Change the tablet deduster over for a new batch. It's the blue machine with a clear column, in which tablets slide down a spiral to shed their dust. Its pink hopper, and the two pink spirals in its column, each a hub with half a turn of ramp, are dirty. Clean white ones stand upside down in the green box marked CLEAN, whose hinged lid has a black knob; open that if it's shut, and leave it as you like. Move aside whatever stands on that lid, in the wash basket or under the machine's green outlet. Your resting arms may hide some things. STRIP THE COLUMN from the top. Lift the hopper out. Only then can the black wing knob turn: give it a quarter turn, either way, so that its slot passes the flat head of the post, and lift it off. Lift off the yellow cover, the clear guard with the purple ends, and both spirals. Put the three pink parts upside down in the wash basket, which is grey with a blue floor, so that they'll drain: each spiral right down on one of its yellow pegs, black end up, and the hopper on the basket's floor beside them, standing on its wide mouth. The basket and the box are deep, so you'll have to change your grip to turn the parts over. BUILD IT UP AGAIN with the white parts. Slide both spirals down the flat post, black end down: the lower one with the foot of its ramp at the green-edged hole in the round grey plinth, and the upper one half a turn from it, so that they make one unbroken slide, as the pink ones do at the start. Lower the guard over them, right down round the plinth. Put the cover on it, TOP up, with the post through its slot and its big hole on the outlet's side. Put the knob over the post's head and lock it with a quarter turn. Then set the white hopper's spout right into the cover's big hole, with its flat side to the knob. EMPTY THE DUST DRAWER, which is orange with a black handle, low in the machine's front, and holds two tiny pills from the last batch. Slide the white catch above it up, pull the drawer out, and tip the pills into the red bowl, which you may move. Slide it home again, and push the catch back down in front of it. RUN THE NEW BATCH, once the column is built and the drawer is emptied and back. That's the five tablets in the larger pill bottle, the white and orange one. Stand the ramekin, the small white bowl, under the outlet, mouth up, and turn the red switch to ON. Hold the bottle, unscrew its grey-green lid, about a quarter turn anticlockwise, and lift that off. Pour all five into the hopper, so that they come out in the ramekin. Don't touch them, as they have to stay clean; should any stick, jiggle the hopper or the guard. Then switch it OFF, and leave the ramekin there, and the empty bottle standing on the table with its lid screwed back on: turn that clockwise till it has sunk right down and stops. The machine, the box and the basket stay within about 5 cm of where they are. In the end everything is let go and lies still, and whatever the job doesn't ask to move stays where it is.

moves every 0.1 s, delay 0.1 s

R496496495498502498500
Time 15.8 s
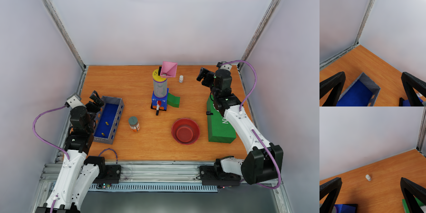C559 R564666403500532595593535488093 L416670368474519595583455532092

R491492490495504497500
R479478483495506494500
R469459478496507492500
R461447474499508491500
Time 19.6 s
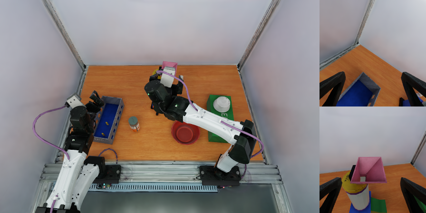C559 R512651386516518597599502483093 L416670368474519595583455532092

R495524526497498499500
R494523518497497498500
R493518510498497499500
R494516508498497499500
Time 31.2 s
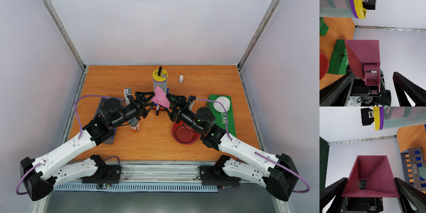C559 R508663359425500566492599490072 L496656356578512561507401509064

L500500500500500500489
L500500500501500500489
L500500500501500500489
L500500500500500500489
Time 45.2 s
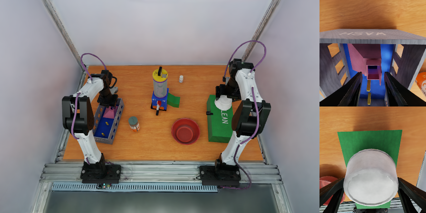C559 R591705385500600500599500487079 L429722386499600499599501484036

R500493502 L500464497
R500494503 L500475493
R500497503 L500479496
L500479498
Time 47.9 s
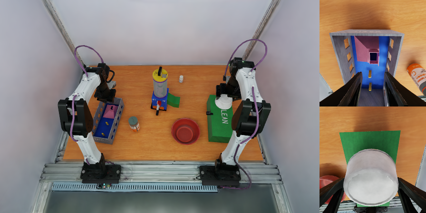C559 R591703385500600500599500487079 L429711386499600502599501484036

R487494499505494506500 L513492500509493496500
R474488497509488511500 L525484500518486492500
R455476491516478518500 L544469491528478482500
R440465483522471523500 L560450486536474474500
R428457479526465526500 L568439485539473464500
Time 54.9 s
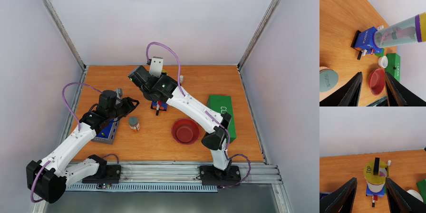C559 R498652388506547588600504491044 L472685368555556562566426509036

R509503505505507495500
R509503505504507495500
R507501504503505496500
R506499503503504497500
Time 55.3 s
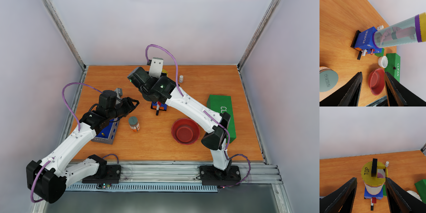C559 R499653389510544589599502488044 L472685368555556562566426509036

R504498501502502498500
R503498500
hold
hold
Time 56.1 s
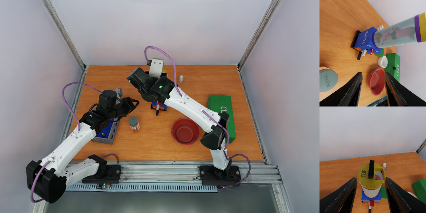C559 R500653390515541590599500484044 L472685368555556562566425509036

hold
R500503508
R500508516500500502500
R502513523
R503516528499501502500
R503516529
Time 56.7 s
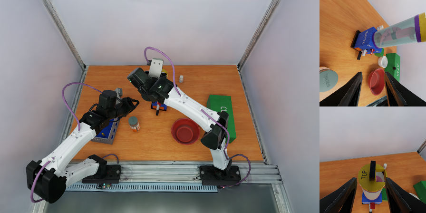C559 R500656393516541590599500483044 L472685368555556562566425509036

R501515526
R498523523498499500500
R497528520497498499500
R496521515497498499500
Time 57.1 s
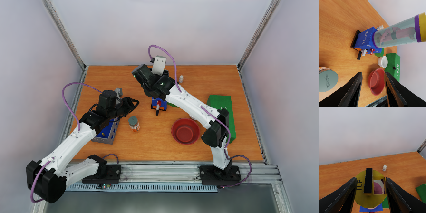C559 R503659400517541590598501480044 L472685368555556562566425509036

R496516511498498500500
R495510507498498500500
R495508506498498500500
R496508505498498500500
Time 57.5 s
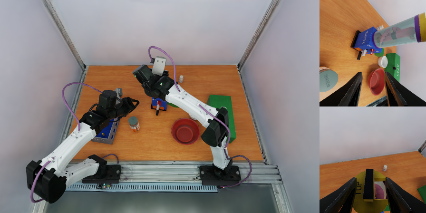C559 R503662402518541590598501480044 L472685368555556562566425509036

R496508505498498500500
R497507505
R498507504
R499505502
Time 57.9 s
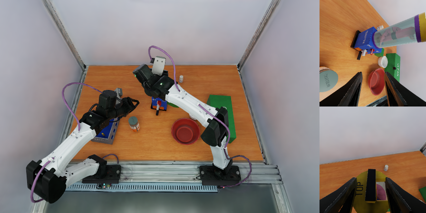C559 R502663402516542589598501481044 L472685368555556562566425509036

R499502500
hold
R501498499
R501498499
R501498499
R501498499
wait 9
R501498500
R501498500
R502498501
R502498501500500500494
R502498501500500500494
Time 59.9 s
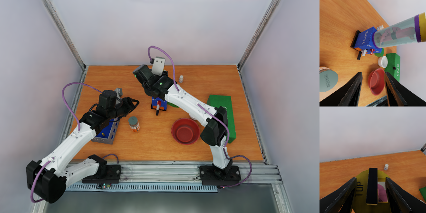C559 R502665403516543589598500482044 L472685368555556562566425509036

R502498501500500500489
R502498501500500500489
R502498501500500500489
R502498501500500500489
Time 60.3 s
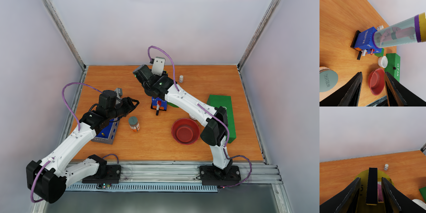C559 R502665403516543589598500482030 L472685368555556562566425509036

R501498501500500500490
R501498500500500500493
R500498500
R500498500
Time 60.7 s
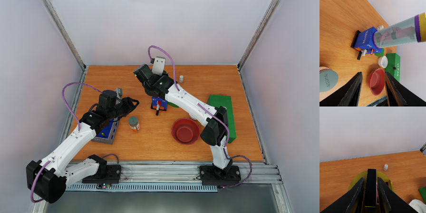C559 R502665403517543589598500482019 L472685368555556562566425509036

R500498500
R500498500
R498497500501499501500
R495496501501498502500
R492495502501488502500
R489494502502479502500
R490494500502470502500
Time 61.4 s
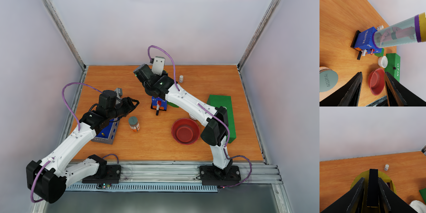C559 R502665403513544589599499486019 L472685368555556562566425509036

R489490500504464502500
R485489500504461503500
R483492499504459502500
R484493498504459501500
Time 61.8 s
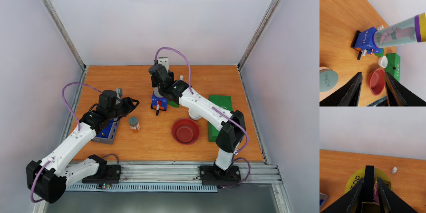C559 R503666403486545588599500516019 L472685368555556562566425509036

R484495497504458501500
R484496495504457501500
R485497493504457502500
R485499491503457502500
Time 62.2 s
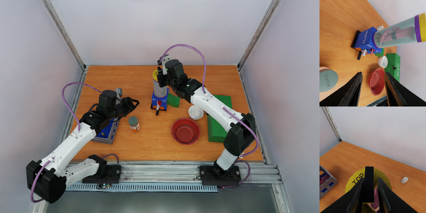C559 R502665403455545577587501550019 L472685368555556562566425509036

R486500489503457502500
R487501488502457501500
R487503488502456501500
R487504489501456501500
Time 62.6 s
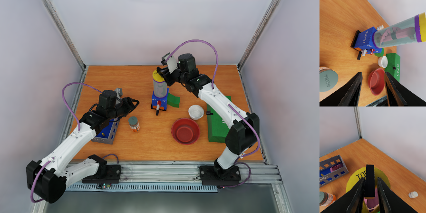C559 R502664402431543558564501577019 L472685368555556562566425509036

R487508489499456501500
R489508492499462501500
R491507496499467501500
R493507495499477501500
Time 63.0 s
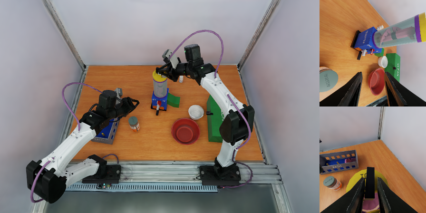C559 R501663403415543531534499594019 L472685368555556562566425509036

R494508495498485501500
R495508495499491501500
R495508496498494501500
R495507498497495502500
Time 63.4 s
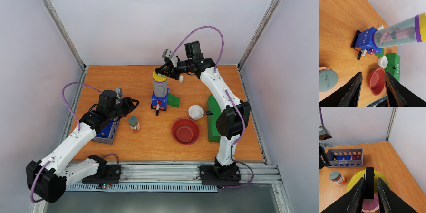C559 R501663402412543521522498598019 L472685368555556562566425509036

R495507498497496502500
R495507499497496501500
R497505500497498501500
R498502500
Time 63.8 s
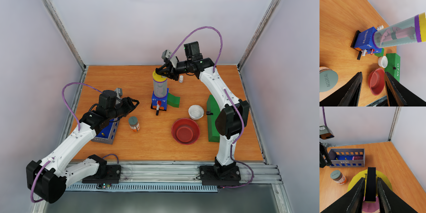C559 R500665402411542517519500598019 L472685368555556562566425509036

hold
R500498499
hold
hold
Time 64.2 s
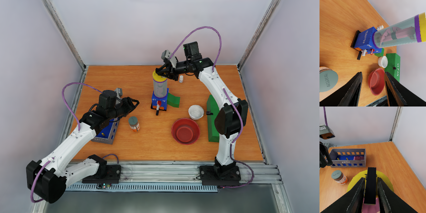C559 R499665402411542516518501598019 L472685368555556562566425509036

R500499499
R500499498500499500500
R500499498
R500499498
R500499499
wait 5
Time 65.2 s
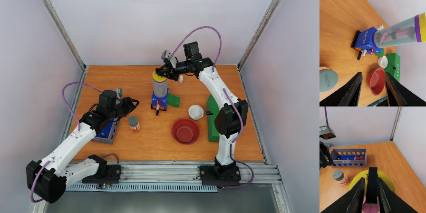C559 R499665401410542515517502599019 L472685368555556562566425509036

R500499500500500500495
R500498500500500500495
R500498500500500500493
R500500500500500500494
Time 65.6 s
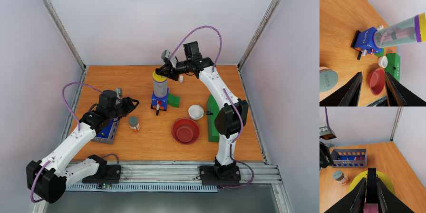C559 R499664401410542515517501599014 L472685368555556562566425509036

R500501500500500500495
R500502500500500500495
R500502500500500500495
R500502500500500500495
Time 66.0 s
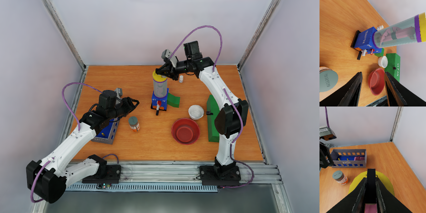C559 R500664401410542515517501599012 L472685368555556562566425509036

R500497500500500500506
R500495500
R500493500
R500492501501500500500
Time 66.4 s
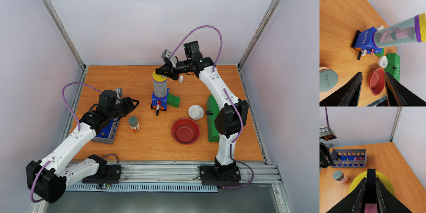C559 R500664401410542515517501599012 L472685368555556562566425509036

R499492501506500499500
R500492501512500498500
R500492501511500499500
R501492500509501499500
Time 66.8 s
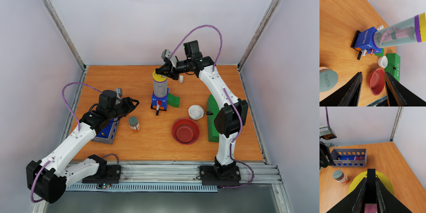C559 R500664401411542515516500599012 L472685368555556562566425509036

R503491499506502499500
R503489499506502499500
R503487499506502499500
R503485498505502499500
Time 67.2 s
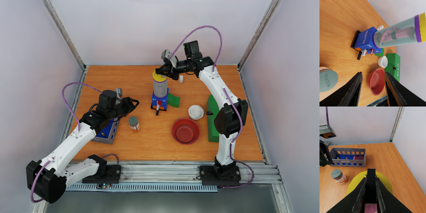C559 R500664402411542515515498599012 L472685368555556562566425509036

R503484498505502499500
R503482499505502500500
R502481499505502500500
R500482499505502500500
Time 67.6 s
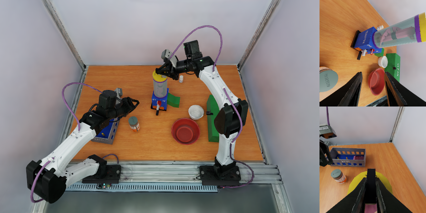C559 R500663402411542515515497599012 L472685368555556562566425509036

R500482500505502500500
R500483500504502499500
R501486500504502499500
R501488500503502499500
